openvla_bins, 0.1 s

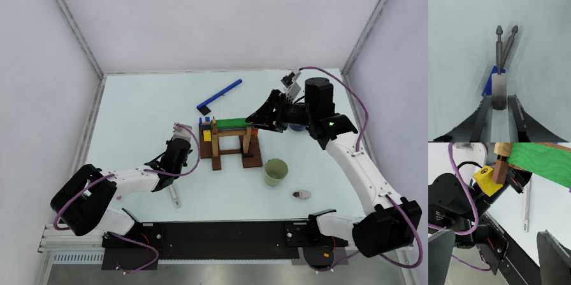R 120 -65 810, -81 -18 55, 53 17 83, 58. L -133 30 1032, 4 -49 87, 97 22 8, 10. Camera 961, -3 -50 -87

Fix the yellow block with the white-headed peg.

128 128 128 129 128 127 177 136 136 123 134 133 126 0
